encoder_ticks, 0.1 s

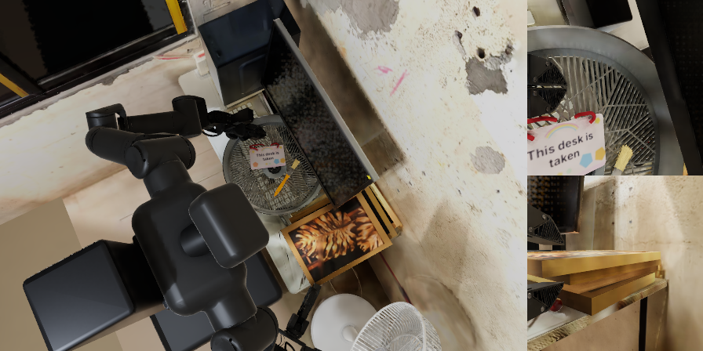R joints 47 -40 6 -93 -103 14 47, 229 -254 78, 82 56 -12, -10 -7 -99, 45. L joints 40 41 8 -116 25 26 -14, 320 323 52, 64 -30 -70, -42 -91 0, 4. Camera 107 -108 1475, 10 20 -98, 89 -46 0
2579,1597,2111,986,871,2202,2587,45,2503,2513,2144,723,2335,2338,1883,4

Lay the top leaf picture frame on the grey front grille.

2542,1613,2132,1024,884,2209,2629,45,2503,2513,2144,723,2335,2338,1883,3
